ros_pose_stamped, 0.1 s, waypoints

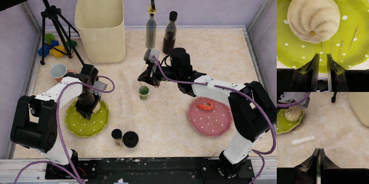R 338 30 159, 24 93 -28, 97 -25 -2, 1. L 221 258 42, 4 0 -100, -43 -90 -1, 11. Camera -159 30 953, 48 1 -88, -1 -100 -1
right_pose: {position: {x: 0.3380, y: 0.0300, z: 0.1591}, orientation: {x: -0.638, y: -0.484, z: -0.469, w: 0.372}}
right_gripper: {position: 0.0008}
left_pose: {position: {x: 0.2214, y: 0.2583, z: 0.0420}, orientation: {x: -0.975, y: 0.219, z: -0.018, w: 0.002}}
left_gripper: {position: 0.0112}

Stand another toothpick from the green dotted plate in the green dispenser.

right_pose: {position: {x: 0.3381, y: 0.0301, z: 0.1594}, orientation: {x: -0.636, y: -0.486, z: -0.471, w: 0.372}}
right_gripper: {position: 0.0000}
left_pose: {position: {x: 0.2245, y: 0.2574, z: 0.0381}, orientation: {x: -0.975, y: 0.219, z: -0.019, w: -0.002}}
left_gripper: {position: 0.0100}
